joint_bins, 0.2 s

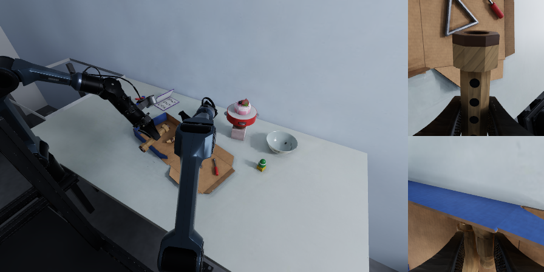R joints 23 138 -105 39 51 16, 447 9 34, 9 56 -82, -21 -80 -56, 24. L joints -32 94 -59 -52 45 16, 270 10 156, 9 -66 -74, -24 -74 63, 20. Camera -109 -429 657, 63 39 -67, 52 -85 0

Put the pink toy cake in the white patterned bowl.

126 119 122 116 136 134 61 129 135 119 144 135 91 17
